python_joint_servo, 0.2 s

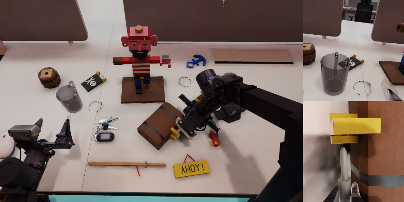R joints 19 101 69 -48 -20 -119, 308 -135 38, -1 37 -93, 66 71 27, 12. L joints 4 2 0 2 8 -8, 247 295 147, 100 -7 -6, -6 -99 16, 88. Camera -21 -14 690, 54 2 -84, 2 -100 -1
right.servo_j([0.331, 1.762, 1.197, -0.844, -0.346, -2.068])
right.gripper.move(0.012)
left.servo_j([0.065, 0.043, 0.000, 0.036, 0.132, -0.135])
left.gripper.move(0.088)

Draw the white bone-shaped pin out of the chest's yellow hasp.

right.servo_j([0.304, 1.724, 1.250, -0.956, -0.345, -2.112])
right.gripper.move(0.010)
